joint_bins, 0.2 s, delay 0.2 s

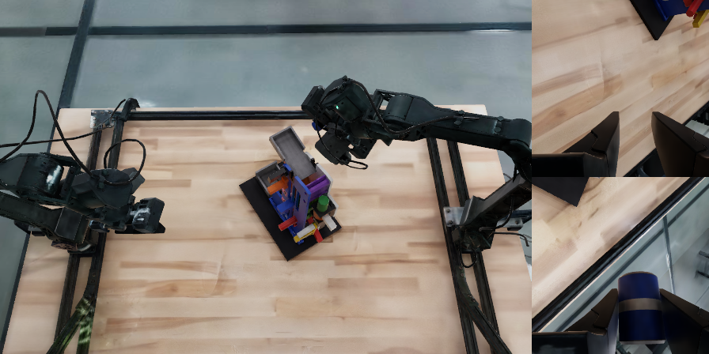R joints -25 89 72 -34 15 -91, 217 -106 212, 50 44 -75, 32 71 63, 25. L joints -8 48 51 -57 1 -84, -35 237 221, -9 -59 -80, -21 -78 59, 21. Camera -310 11 1041, 43 1 -90, 0 -100 -1

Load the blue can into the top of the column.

128 127 144 114 110 148 0 128 128 128 128 128 128 65
